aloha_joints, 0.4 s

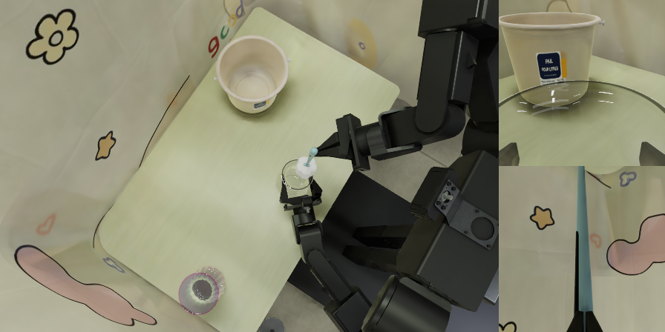R joints -128 18 88 -140 5 69 18, 295 18 474, 63 53 -56, -65 76 -1, 1. L joints -17 -10 -17 111 6 -27 -5, 297 10 146, 68 -73 -4, -73 -68 1, 71. Camera 320 226 1167, 10 -16 -98, -84 -54 0
[-0.289, -0.183, -0.302, 1.939, 0.113, -0.471, -0.087, 0.71, -2.226, 0.321, 1.529, -2.447, 0.095, 1.197, 0.314, 0.01]

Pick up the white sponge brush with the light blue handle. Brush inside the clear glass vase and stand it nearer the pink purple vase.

[-0.322, -0.208, -0.192, 2.028, 0.179, -0.409, -0.119, 0.30, -2.236, 0.334, 1.528, -2.430, 0.097, 1.196, 0.305, 0.00]
